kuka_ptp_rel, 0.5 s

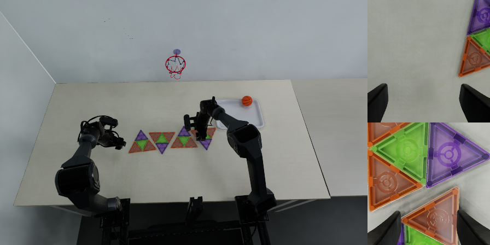R joints 20 131 -93 15 61 -78, 373 -81 18, -12 14 -98, 99 8 -11, 59. L joints 9 88 -49 -9 45 29, 290 329 86, 17 -4 -98, -24 -97 0, 76. Camera -126 21 1024, 49 -3 -87, -2 -100 2

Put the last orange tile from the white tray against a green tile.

R: PTP_REL {A1 0.04, A2 -0.12, A3 0.24, A4 0.02, A5 -0.13, A6 0.01}
R: GRIP(52.6)
L: GRIP(77.3)
